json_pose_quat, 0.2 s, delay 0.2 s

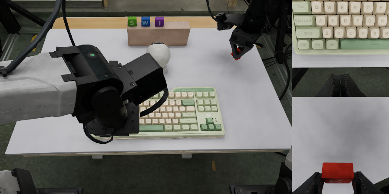R 432 -283 73, -7 -3 -100, 75 -66 -3, 29. L 158 92 100, 21 0 -98, 0 -100 0, 0. Camera -47 36 550, 54 -2 -84, -2 -100 1
{"right": {"position": [0.432, -0.283, 0.073], "rotation": [0.002, -0.910, -0.412, 0.037], "gripper": 0.029}, "left": {"position": [0.158, 0.092, 0.100], "rotation": [0.001, 0.995, 0.000, 0.104], "gripper": 0.000}}

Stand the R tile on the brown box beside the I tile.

{"right": {"position": [0.464, -0.240, 0.105], "rotation": [0.049, -0.952, -0.273, -0.128], "gripper": 0.019}, "left": {"position": [0.157, 0.092, 0.100], "rotation": [0.001, 0.995, 0.000, 0.103]}}
